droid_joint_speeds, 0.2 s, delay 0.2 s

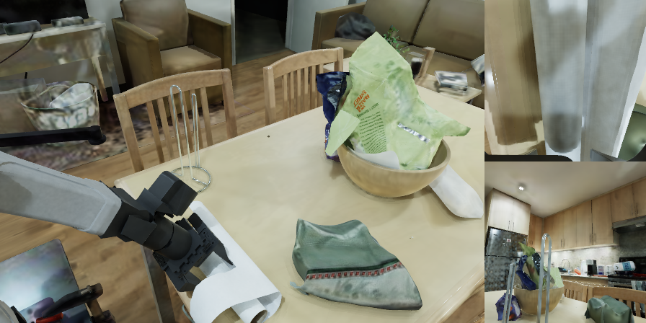R joints 8 86 38 -10 7 -82, 340 -13 45, 54 -4 -84, 84 -1 54, 62. Camera 134 -363 603, 49 64 -59, 79 -61 0

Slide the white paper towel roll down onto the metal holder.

[-0.03, 0.20, 0.18, -0.15, -0.04, -0.01, 0.23]
